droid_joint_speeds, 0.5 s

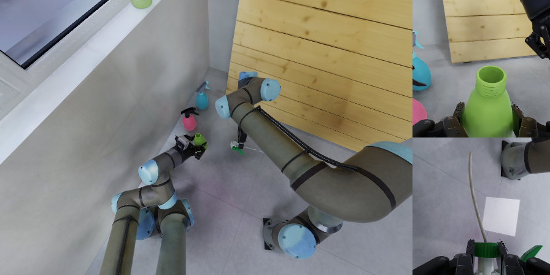R joints -55 -107 -88 -113 112 -63, 371 -89 221, -69 -1 -73, -73 -1 69, 28. L joints -71 -53 -158 -17 48 -142, 376 104 226, 69 -48 -55, -57 -82 0, 56. Camera 59 15 965, 41 7 -91, 9 -99 -4

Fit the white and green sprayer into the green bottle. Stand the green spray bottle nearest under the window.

[0.06, -0.29, 0.80, -0.90, 0.59, -0.89, 1.00, 0.00, 0.00, 0.00, 0.00, 0.00, 0.00, 0.81]
